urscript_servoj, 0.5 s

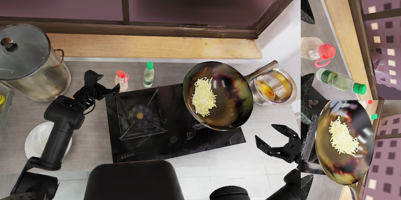R joints 18 -20 -67 -110 6 28 95, 271 -552 345, 74 38 -56, 47 -88 1, 95. L joints -12 21 -16 -104 19 45 -13, 571 112 213, 72 -46 -52, -51 -86 6, 95. Camera 142 -9 1076, 33 -8 -94, -3 -100 8
servoj([0.3101, -0.3436, -1.1682, -1.9240, 0.0971, 0.4846, 1.6620]) # right
rq_move(0) # right
servoj([-0.2035, 0.3714, -0.2789, -1.8083, 0.3290, 0.7874, -0.2297]) # left
rq_move(0) # left

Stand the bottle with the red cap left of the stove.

servoj([-0.2807, 0.3813, -0.3749, -1.7611, 0.3264, 0.7874, -0.1830]) # left
